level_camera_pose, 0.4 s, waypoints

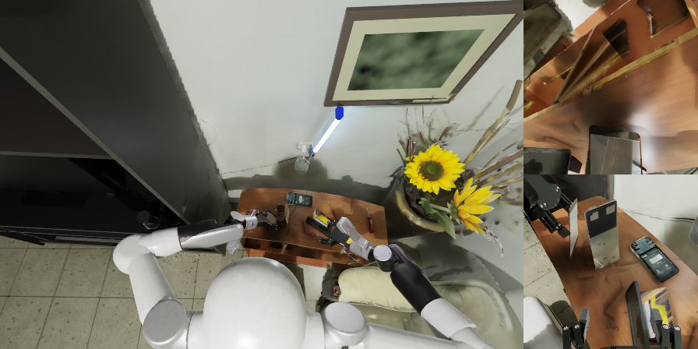R 243 1070 262, -62 57 54, 65 0 76, 69. L 13 1128 325, 54 79 29, -67 20 72, 60. Camera 1223, -2 90 44, 100 2 0
R561768315438557554565500576069 L503782331554579529433520572060

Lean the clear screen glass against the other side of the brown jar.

R560767315438557554565500576069 L505784332554579529433520572049
